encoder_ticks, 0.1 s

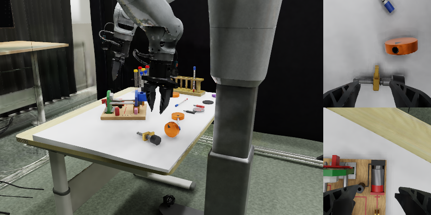R joints -4 -50 -25 -77 106 46 -11, 515 -199 144, 22 12 -97, 45 -89 0, 49. L joints -1 -89 41 -106 -79 58 3, 238 -16 97, 5 10 -99, -95 32 -2, 34. Camera -139 736 389, 41 -85 -32, -90 -43 0
2002,1481,1760,1177,3252,2569,1927,49,2035,1031,2515,846,1155,2705,2080,34

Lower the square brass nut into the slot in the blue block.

2002,1481,1760,1177,3252,2569,1927,50,2022,992,2551,865,1138,2683,2076,34
